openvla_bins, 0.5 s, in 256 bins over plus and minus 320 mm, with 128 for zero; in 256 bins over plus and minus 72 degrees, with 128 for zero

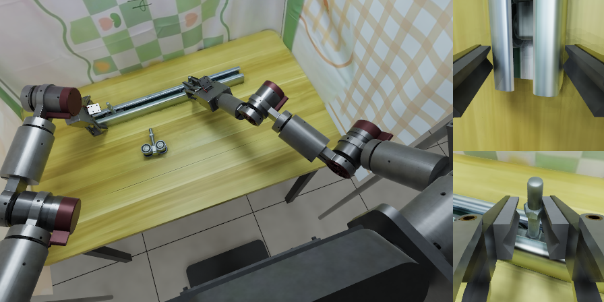R -125 -234 1060, -55 -41 73, 77 -58 25, 19. L -430 -111 1054, 3 2 100, 34 94 -3, 59. Camera 954, 0 -39 -92

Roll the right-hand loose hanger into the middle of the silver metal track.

120 131 128 129 126 122 56 128 128 128 128 128 128 159
